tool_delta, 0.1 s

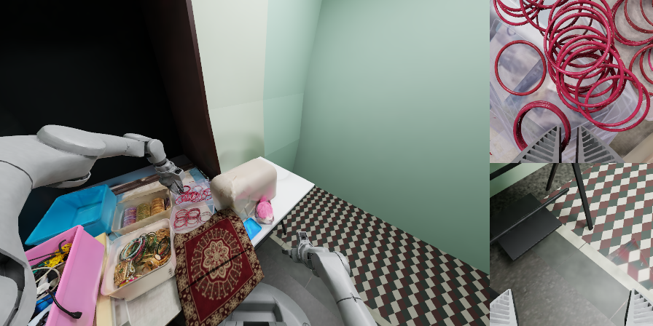R 267 850 377, 3 88 48, 100 -2 -1, 119. L -395 588 590, 5 98 16, -30 17 -94, 17. Base. Camera 651, -1 55 84, 100 2 0

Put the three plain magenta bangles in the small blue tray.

R500500500 L498501500500500500495
